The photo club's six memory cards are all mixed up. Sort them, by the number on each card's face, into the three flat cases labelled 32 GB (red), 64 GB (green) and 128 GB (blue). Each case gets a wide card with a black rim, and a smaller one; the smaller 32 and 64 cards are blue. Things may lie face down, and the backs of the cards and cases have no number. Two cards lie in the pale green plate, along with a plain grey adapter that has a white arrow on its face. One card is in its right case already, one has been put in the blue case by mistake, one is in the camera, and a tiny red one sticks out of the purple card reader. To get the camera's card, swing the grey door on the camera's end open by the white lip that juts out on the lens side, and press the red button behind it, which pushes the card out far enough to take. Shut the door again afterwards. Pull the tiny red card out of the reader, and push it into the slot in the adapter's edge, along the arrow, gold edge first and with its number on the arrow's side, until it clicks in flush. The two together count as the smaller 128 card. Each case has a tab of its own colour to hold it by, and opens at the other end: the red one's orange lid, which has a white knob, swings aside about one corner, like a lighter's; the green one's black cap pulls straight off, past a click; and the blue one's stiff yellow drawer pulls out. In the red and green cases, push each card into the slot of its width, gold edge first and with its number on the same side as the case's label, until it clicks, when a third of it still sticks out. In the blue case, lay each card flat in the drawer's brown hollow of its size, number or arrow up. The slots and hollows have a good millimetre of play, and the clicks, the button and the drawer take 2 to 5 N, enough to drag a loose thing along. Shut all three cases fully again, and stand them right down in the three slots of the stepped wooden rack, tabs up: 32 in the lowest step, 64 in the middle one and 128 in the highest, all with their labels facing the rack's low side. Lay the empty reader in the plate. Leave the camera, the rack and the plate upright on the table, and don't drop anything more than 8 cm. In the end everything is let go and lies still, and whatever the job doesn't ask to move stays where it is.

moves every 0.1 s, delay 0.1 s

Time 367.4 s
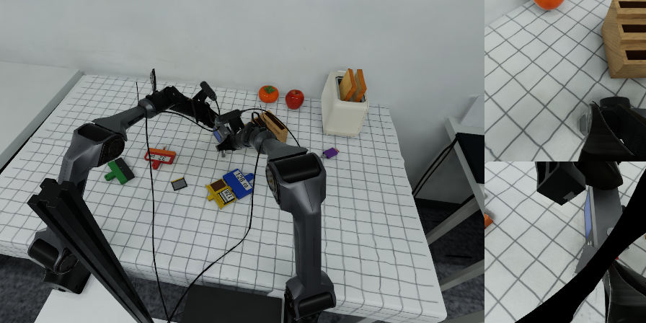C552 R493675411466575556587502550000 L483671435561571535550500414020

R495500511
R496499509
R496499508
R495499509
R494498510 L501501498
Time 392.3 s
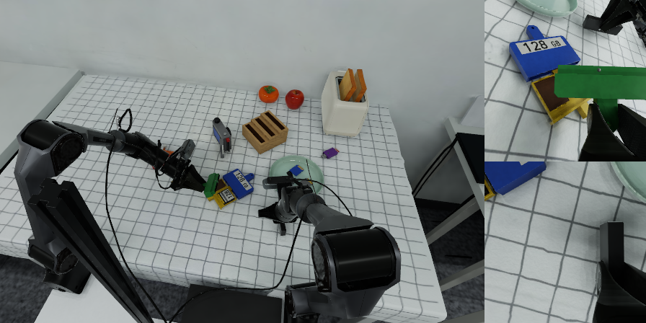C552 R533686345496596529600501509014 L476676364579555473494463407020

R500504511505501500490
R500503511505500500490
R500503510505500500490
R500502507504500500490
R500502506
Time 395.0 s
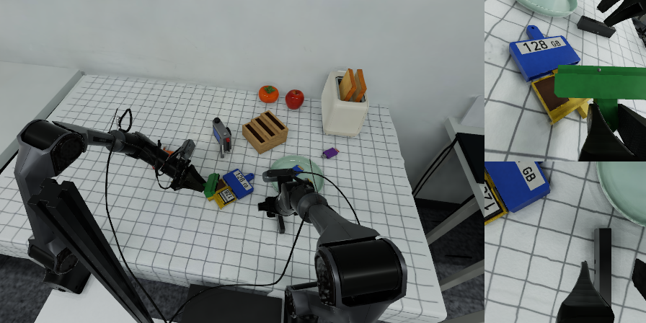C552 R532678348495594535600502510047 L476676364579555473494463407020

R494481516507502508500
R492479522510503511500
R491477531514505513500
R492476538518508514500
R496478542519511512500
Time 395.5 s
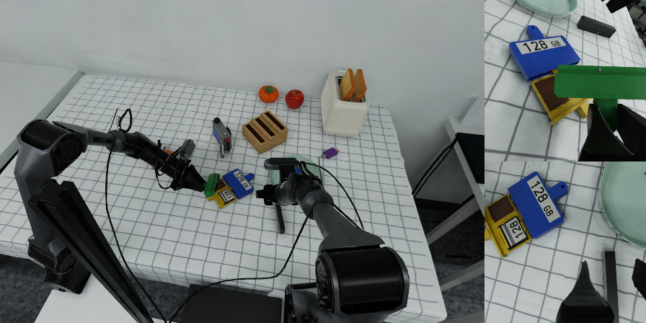C552 R528670357483586548599516506047 L476676364579555473494463407020

R499481543519513510500
R504486542518516508500
R507489541517518506500
R512493538515520503500
R514497535513521501500
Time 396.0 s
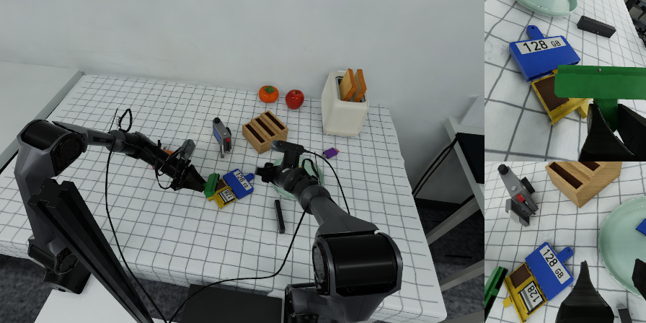C552 R529664374488569571596528490047 L476676364579555473494463407020

R517500531511522498500
R519503528509523496500
R522507523506524494500
R523510520505525492500
R524513515502524491500
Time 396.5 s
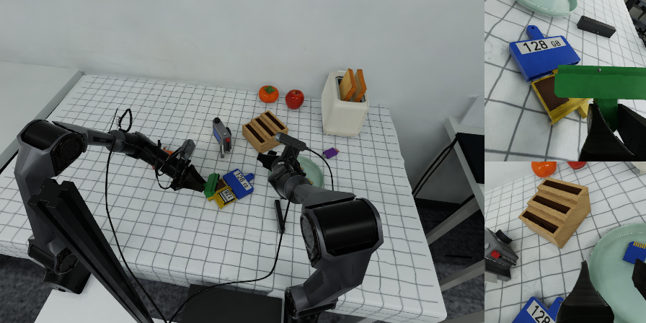C552 R537665386515560579590525463047 L476676364579555473494463407020

R524516511500524490500
R523519507498523490500
R521521504496522489500
R515515501497515492500
R511514499496512493500
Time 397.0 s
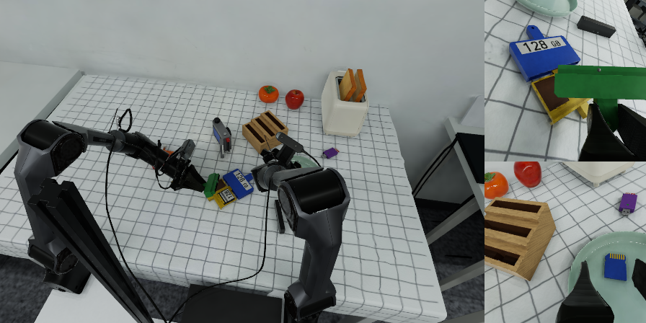C552 R545672390546557568577513437047 L476676364579555473494463407020

R509513498496509495500
R507513498496508495500
R506512498497507495500
R505511499497506495500
R504508499498504497500
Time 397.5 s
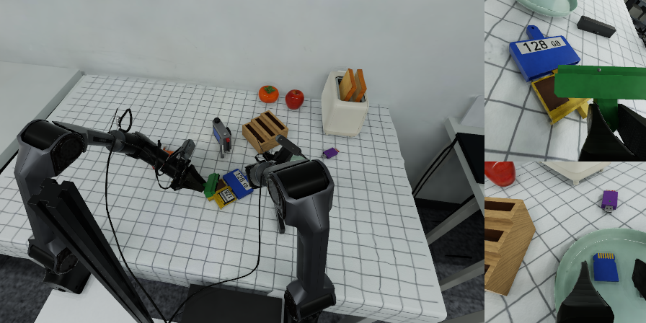C552 R548677389557557560570506428047 L476676364579555473494463407020

R504507499498504497500
R503508499498503497500
R503509499498503497500
R502507498498502498500
R501504499
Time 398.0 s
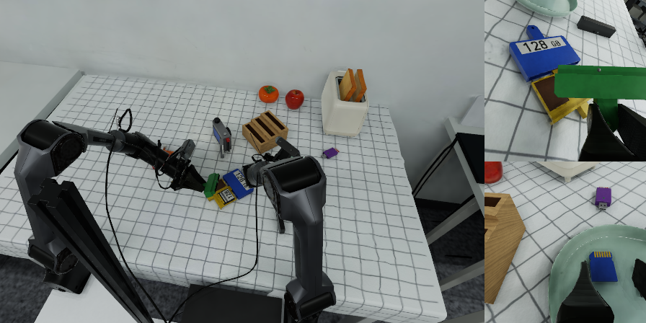C552 R550680389561557555566502425047 L476676364579555473494463407020

hold
hold
hold
hold
hold
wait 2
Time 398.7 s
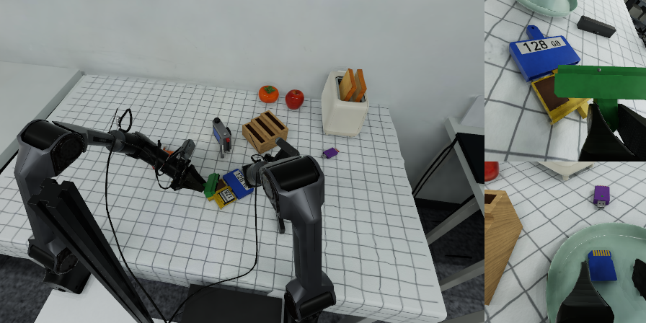C552 R550681389562557555566501425047 L476676364579555473494463407020

hold
R501505501500501499500
R502510501499502499500
R502510501
R501509502
R502507502
R502508503
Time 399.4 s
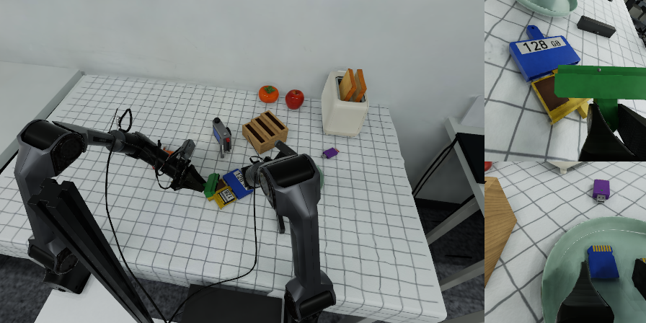C552 R550685388563557552565498424047 L476676364579555473494463407020

R501505503
R501505503
R501506504
R501505503
R501504503
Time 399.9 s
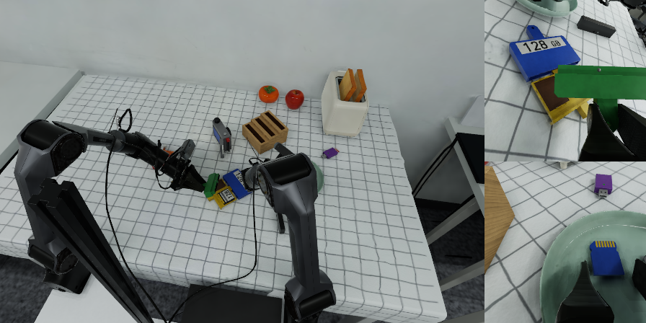C552 R550687389563556553565498424047 L476676364579555473494463407020

R502503503
R502502502
R502502502
R501501502
R501501501
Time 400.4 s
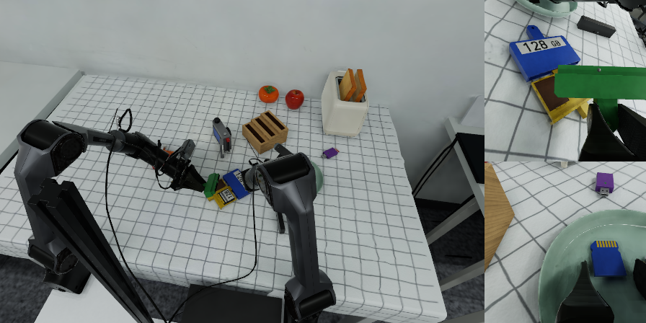C552 R550688389563556553565499424047 L476676364579555473494463407020

R501501501
R501501501
hold
hold
hold
hold
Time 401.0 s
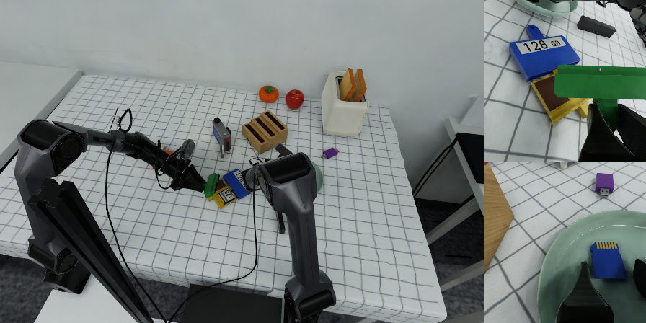C552 R551688389563556553565500424047 L476676364579555473494463407020

R500500500500500500460
R500500500499500500460
R500501500499500500467
R500500500500500500470
R500500499500501500470
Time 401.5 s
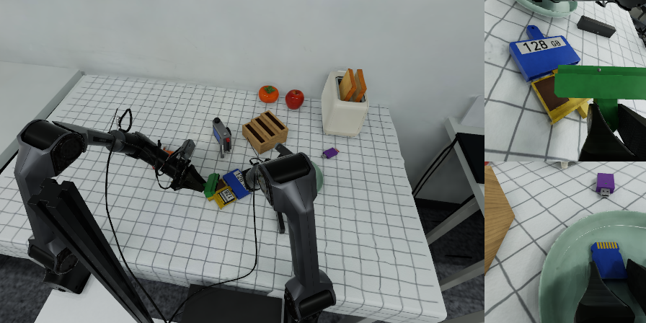C552 R551688390563556553565500424031 L476676364579555473494463407020

R500500499500501500470
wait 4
R498490498500499499490 L501501495504506502490
R496479496 L503503490508513505490
R495471495500498499490 L503504488512518507490
R495466495501497498490 L504503487514521507490
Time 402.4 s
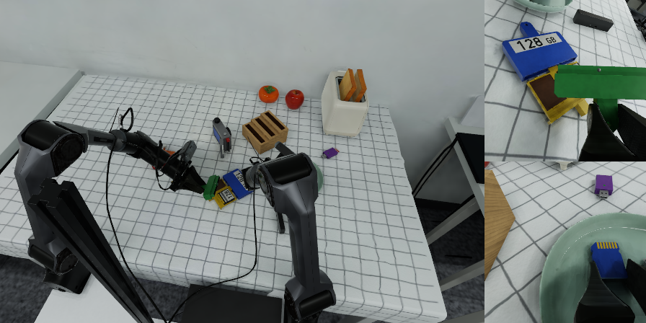C552 R550684389563557553565500424031 L476677362574560469486468406020

R495473494500496498490 L503503489515521507490
R496481493500495498490 L502503491515520507490
R494487490498492499490 L502503494515520507490
R492490489498489500490 L502503496516519507490
R486490488496483501490 L501502498513516506490
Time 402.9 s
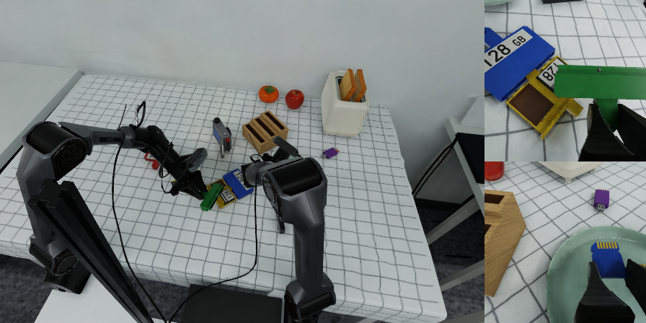C552 R548677386560557556569499428031 L476678358557573462461484409020

R482490487496478502490 L501501499511513505490
R479489486495475502490 L501500502507507502490
R478490485495473501490 L502499502504504501490
R477491485496473501490 L503499502
R477492484496472501490 L503498502
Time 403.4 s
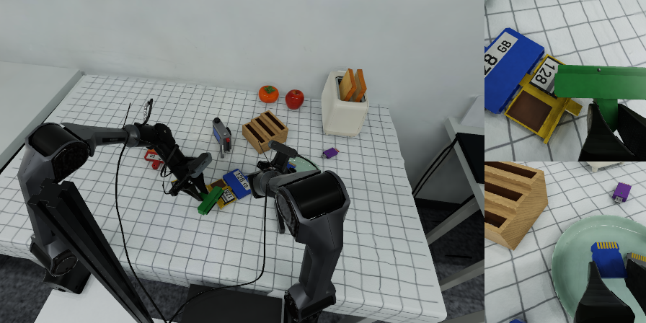C552 R540674381538563567588498452031 L476679358550578463452490413020

R478492484496473501490 L503499501
R480492483496473500490 L503499501
R480493483496473500490 L502499501
R480494482496473500490
R480495482496473499490
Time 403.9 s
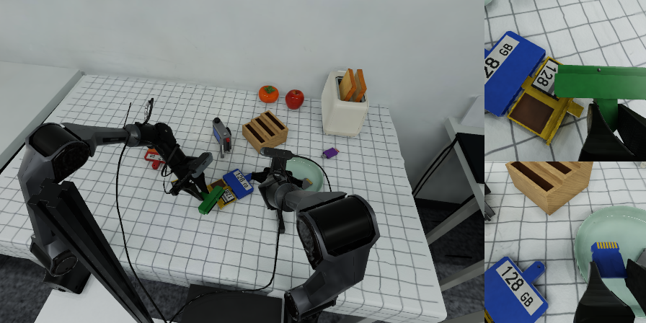C552 R532672374511568572599499486031 L476678358550579463451491413020

R480495481496473499490
R480495481496473499490
R480496480496473499490
R479496479497472499490
R480497478497472500490
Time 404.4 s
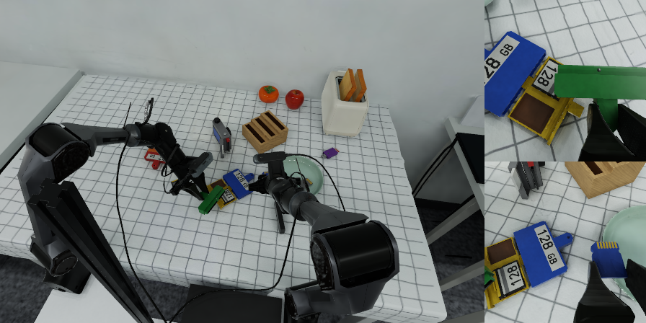C552 R523670368486572568598500521031 L476678358550579463451491413020

R480497478497472500490
R479497478497473500490
R478497478497474501490
R479497479497473500490
R480495480498473500490
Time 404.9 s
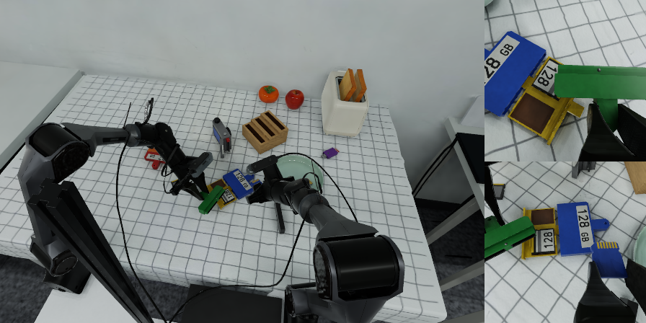C552 R515670359461575553582503557031 L476678358550579463451491413020

R480494481499473500490
R480497480498473500490
R480499480497473500490
R481501483497476501490
R482502487498481501490
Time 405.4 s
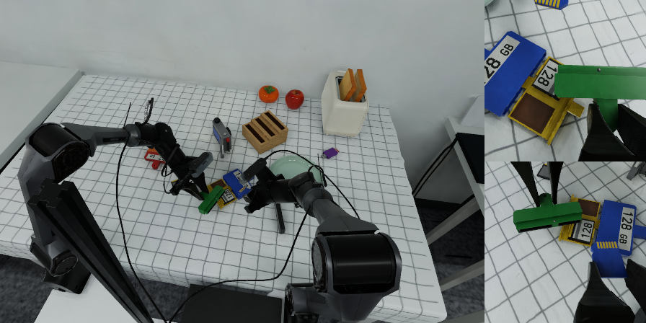C552 R508669352446576536561505579031 L476678358550579463451491413020

R485503491499485500490
R487503495499490500490
R488502498499494500490
R489501500500496500490
R490501501
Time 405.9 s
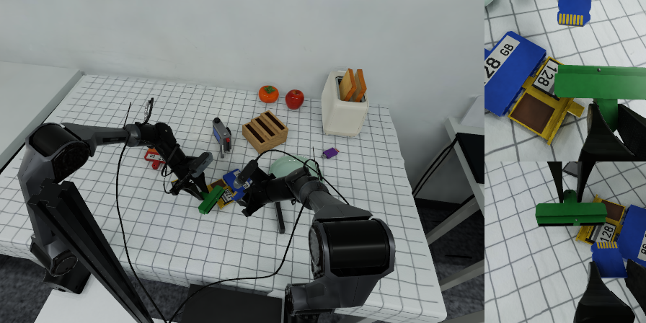C552 R503670351442577529551506586031 L476678358550579463451491413020

R491501503
R493501503
R494499503
R496499502
R497498501
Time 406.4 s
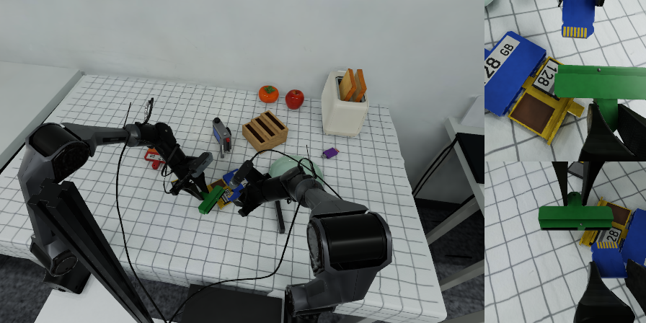C552 R501671352442577528550506586031 L476678358550579463451491413020

R498498501
R498498501
R498498501
R498499500
hold
hold
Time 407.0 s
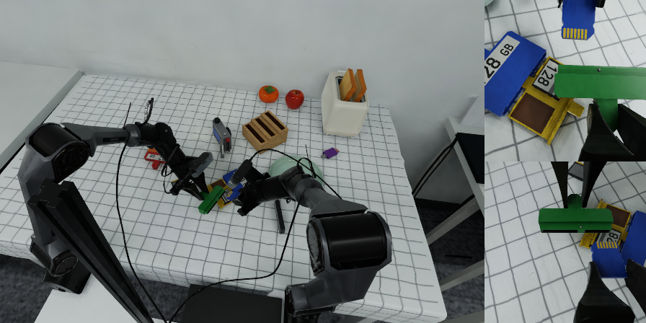C552 R501671352442576528550506587031 L476678358550579463451491413020

hold
hold
R500502499498498502490 L503499497498498499490
R501503498497497504490 L504498495496496498490
R500504497497495506490 L506497493494495497490
R500502498498496505490 L505498493494496498490
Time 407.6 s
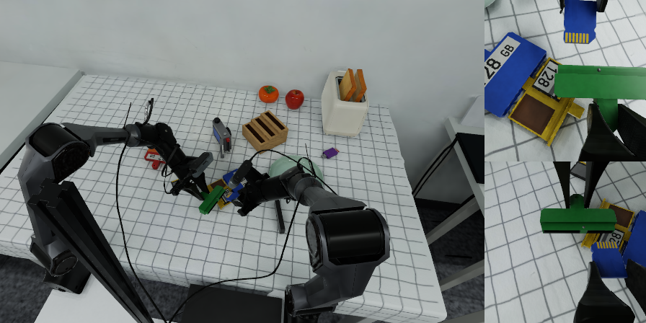C552 R501672351439576525548509587031 L477678357551578463452490413020

R500501498498497504490 L505497493494496497490
R500501498498497504490 L505497492493495497490
R500501498498497504490 L504498492493496498490
R500500498499498503490 L503498493495497498490
R500498499 L501498494496498499490
